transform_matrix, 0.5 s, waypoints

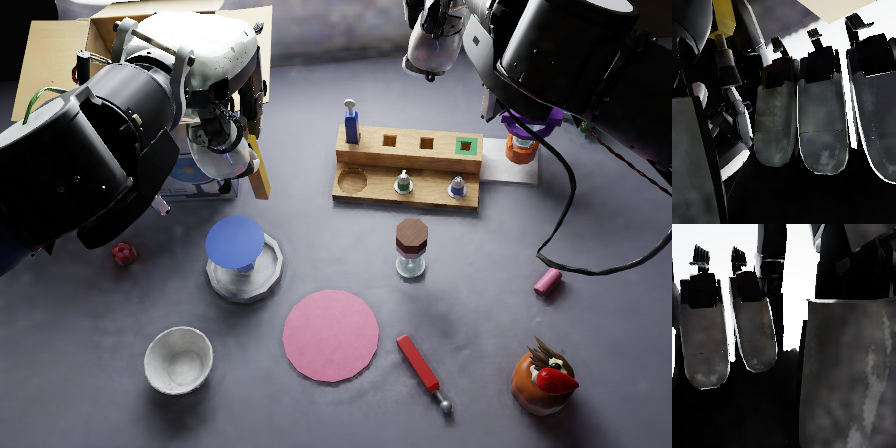R 576 -36 230, 10 67 -74, -99 -1 -14, 28, tips 40 97 67, 43 44 73, 22 73 5, 37 71 -9, 48 71 -25. L 485 112 203, -4 -70 -72, 100 -5 0, 11, tips 45 -89 67, 44 -51 70, 22 -72 11, 34 -72 -3, 47 -70 -18. Camera 136 -7 712, 47 7 -88, 1 -100 -8
right matrix: 0.099 -0.990 0.098 0.576 -0.746 -0.009 0.666 -0.036 -0.659 -0.139 -0.739 0.230; gripper: 0.028; thumb: 0.040 0.097 0.067; index: 0.043 0.044 0.073; middle: 0.022 0.073 0.005; ring: 0.037 0.071 -0.009; little: 0.048 0.071 -0.025
left matrix: 0.035 0.999 -0.039 0.485 0.715 -0.052 -0.698 0.112 -0.699 -0.003 -0.715 0.203; gripper: 0.011; thumb: 0.045 -0.089 0.067; index: 0.044 -0.051 0.070; middle: 0.022 -0.072 0.011; ring: 0.034 -0.072 -0.003; little: 0.047 -0.070 -0.018

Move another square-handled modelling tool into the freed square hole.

right matrix: -0.038 -0.996 0.081 0.607 -0.487 0.089 0.869 0.033 -0.872 -0.006 -0.489 0.101; gripper: 0.025
left matrix: 0.034 0.999 -0.038 0.485 0.715 -0.051 -0.697 0.112 -0.699 -0.003 -0.716 0.203; gripper: 0.001
